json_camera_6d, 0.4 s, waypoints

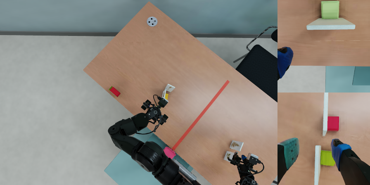R 582 362 1090, 24 -45 86, 91 42 -3, 36. L 99 117 1153, 11 5 99, 76 65 -11, 89. Camera 1277, 0 -17 -99
{"right": {"position": [0.582, 0.362, 1.090], "rotation": [0.347, -0.790, -0.505, 0.907, 0.420, -0.034], "gripper": 0.036}, "left": {"position": [0.099, 0.117, 1.153], "rotation": [0.646, -0.762, -0.036, 0.755, 0.646, -0.113], "gripper": 0.089}}

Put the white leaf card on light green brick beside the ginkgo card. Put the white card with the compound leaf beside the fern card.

{"right": {"position": [0.578, 0.384, 1.089], "rotation": [0.354, -0.790, -0.500, 0.903, 0.427, -0.035], "gripper": 0.036}, "left": {"position": [0.113, 0.104, 1.129], "rotation": [0.639, -0.768, -0.045, 0.761, 0.639, -0.112], "gripper": 0.089}}
